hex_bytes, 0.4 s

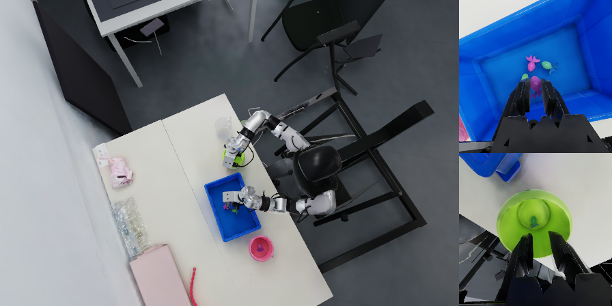R 15 1327 404, -1 100 0, -96 -1 29, 30. L 19 1338 163, -40 91 -14, -3 13 99, 16. Camera 1427, 0 95 30, 100 0 0

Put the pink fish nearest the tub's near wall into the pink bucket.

8047FA7B2805802801A418297F27A48057FA7FEE11
